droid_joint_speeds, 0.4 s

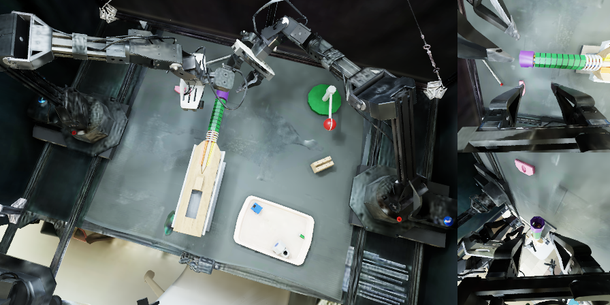R joints -40 42 -27 58 80 21, 198 59 143, -64 53 -56, 0 -73 -68, 50. L joints 22 -3 24 2 57 12, 140 137 142, 9 -18 -98, -99 -14 -6, 60. Camera -204 -40 936, 24 7 -97, 26 -97 0

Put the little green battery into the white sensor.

[0.00, -0.36, 0.43, -0.18, 0.08, -0.14, 0.17, 0.00, 0.00, 0.00, 0.00, 0.00, 0.00, 0.03]
